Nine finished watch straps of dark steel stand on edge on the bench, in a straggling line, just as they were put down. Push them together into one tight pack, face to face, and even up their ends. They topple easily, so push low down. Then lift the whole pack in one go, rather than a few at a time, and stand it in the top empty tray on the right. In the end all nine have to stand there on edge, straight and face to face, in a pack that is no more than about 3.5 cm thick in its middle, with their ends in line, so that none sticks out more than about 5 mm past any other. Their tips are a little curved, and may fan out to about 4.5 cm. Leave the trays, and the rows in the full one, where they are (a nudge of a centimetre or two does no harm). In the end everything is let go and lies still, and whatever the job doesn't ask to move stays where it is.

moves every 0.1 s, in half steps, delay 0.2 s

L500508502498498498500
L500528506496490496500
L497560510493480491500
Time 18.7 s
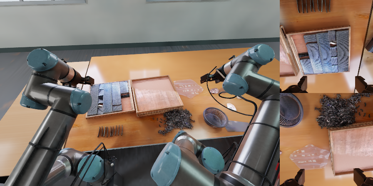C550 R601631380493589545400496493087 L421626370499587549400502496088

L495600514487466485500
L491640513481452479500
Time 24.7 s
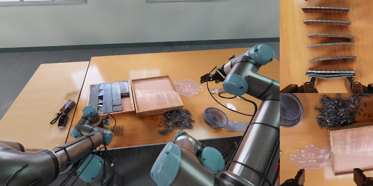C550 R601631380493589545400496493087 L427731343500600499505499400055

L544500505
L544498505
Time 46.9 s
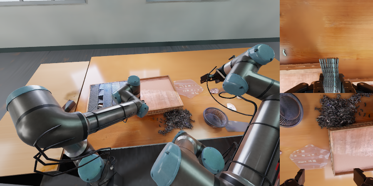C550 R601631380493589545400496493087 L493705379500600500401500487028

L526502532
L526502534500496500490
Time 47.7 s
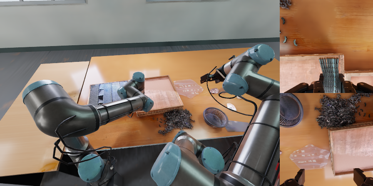C550 R601631380493589545400496493087 L500705387500600500401500486028

L530506536
L526506532
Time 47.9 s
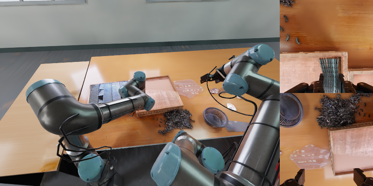C550 R601631380493589545400496493087 L501705389500600500401500485028

L524508532500496502490
L522510530
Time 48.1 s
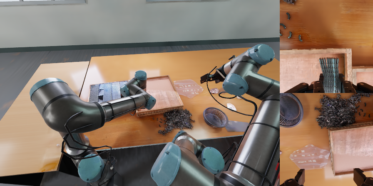C550 R601631380493589545400496493087 L503705391500600500401500485028

L522512530
L518512525
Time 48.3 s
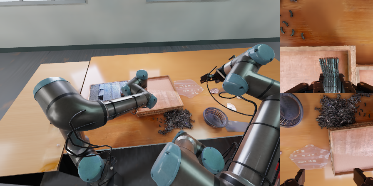C550 R601631380493589545400496493087 L504705393500600500401500485028

L517514521
L515516519
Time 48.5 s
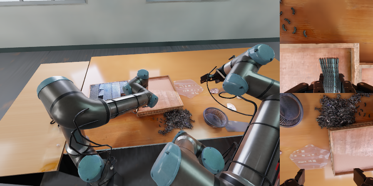C550 R601631380493589545400496493087 L506706395500600500401500484028

L513516517
L513516517
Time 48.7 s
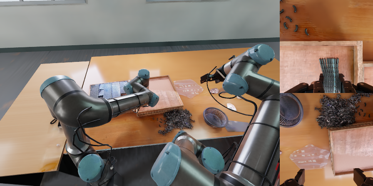C550 R601631380493589545400496493087 L507707396500600500401500484028

L511516515
L509516513
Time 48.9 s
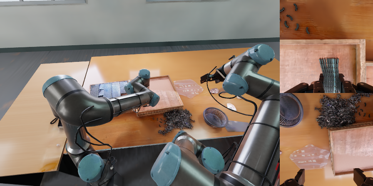C550 R601631380493589545400496493087 L508708397500600500401500484028

L507516513
L505516510
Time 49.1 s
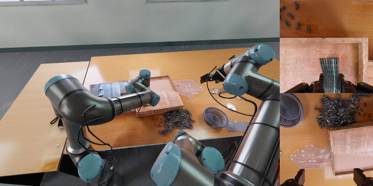C550 R601631380493589545400496493087 L509709398500600500401500484028

L503516508
L501514508
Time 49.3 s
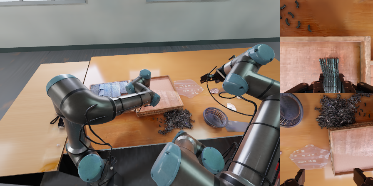C550 R601631380493589545400496493087 L509709398500600500401500484028

L502514506
L502512506
